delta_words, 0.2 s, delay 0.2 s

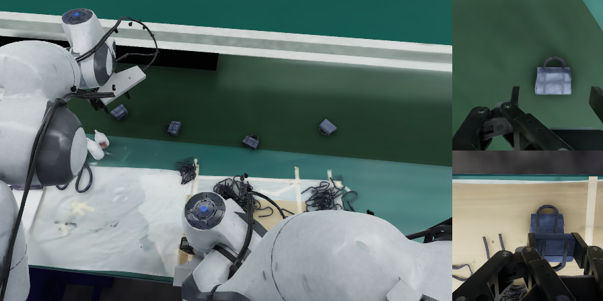R -36 908 185, 1 100 -1, -99 1 10, 41. L -337 916 645, 0 100 0, -72 0 -69, 75. Camera 966, 0 89 47, 100 0 0

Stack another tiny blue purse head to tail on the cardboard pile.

R right 1 down 20 near 2 tipaway 0 close 40 L left 9 down 30 away 3 tipaway 0 open 1
